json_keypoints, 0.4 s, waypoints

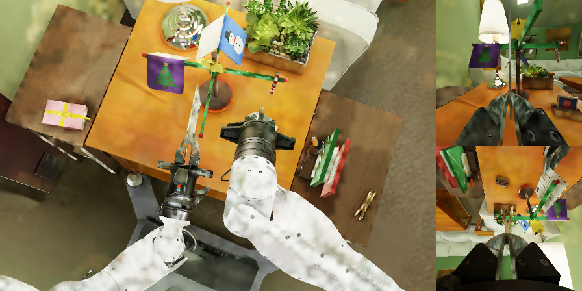R 522 -30 381, 69 15 -71, -21 98 1, 8. L 471 122 112, 98 21 6, 21 -98 0, 3. Camera 224 -60 1336, 20 9 -98, 39 -92 0
{"right": {"points": [439.4, -48.2, 466.4, 525.0, -43.8, 381.2, 519.1, -16.0, 381.4]}, "left": {"points": [354.0, 96.2, 105.3, 473.5, 110.3, 112.1, 468.7, 132.8, 112.1]}}

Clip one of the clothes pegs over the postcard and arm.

{"right": {"points": [446.1, -18.6, 465.4, 531.1, -10.2, 380.5, 526.9, 9.3, 380.6]}, "left": {"points": [358.9, 89.7, 106.4, 478.1, 105.3, 113.3, 473.9, 124.8, 113.3]}}
